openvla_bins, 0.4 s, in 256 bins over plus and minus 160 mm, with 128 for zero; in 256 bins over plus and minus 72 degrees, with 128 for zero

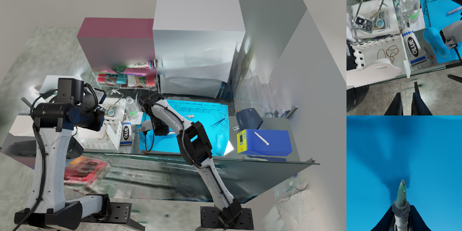R -42 83 1010, 18 53 83, -11 -83 55, 14. L -269 12 737, 6 6 100, 97 25 -7, 11. Camera 938, -1 -53 -85

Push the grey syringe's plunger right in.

164 130 114 122 130 140 0 155 136 133 130 131 145 0
